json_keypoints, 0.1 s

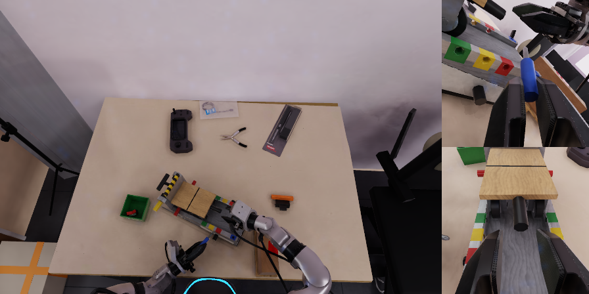R 336 -23 139, 35 79 -50, 92 -40 0, 30. L 234 52 99, 65 -75 8, -58 -43 69, 12. Camera 67 -24 1099, 48 3 -88, 5 -100 -1
{"right": {"points": [294.2, -118.5, 198.3, 313.1, -13.1, 138.7, 358.8, -33.2, 138.6]}, "left": {"points": [156.1, 142.0, 89.1, 225.3, 44.9, 109.9, 243.6, 58.3, 87.9]}}

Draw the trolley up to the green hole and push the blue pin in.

{"right": {"points": [293.9, -118.6, 198.3, 312.9, -13.1, 138.8, 358.7, -33.3, 138.7]}, "left": {"points": [145.9, 144.9, 83.6, 228.6, 58.8, 99.4, 237.4, 66.7, 83.2]}}
